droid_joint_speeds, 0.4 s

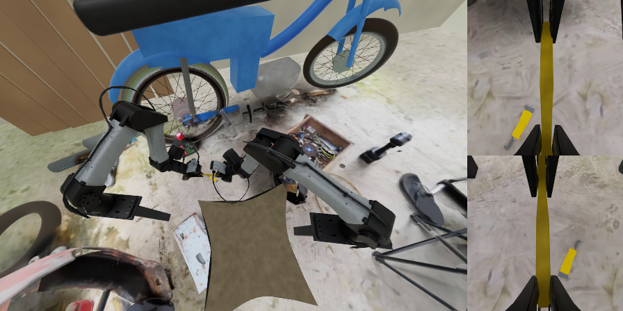R joints 56 170 88 34 -27 -26, 231 79 207, -4 75 -66, 100 5 -1, 10. L joints -26 162 46 51 39 53, 227 174 207, 2 -71 -70, -100 -4 2, 10. Camera -43 -76 937, 49 9 -87, 10 -99 -5

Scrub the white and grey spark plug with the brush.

[0.00, 0.00, 0.00, 0.02, 0.00, 0.00, 1.00, 0.00, -0.01, 0.00, -0.01, 0.00, 0.00, 0.43]
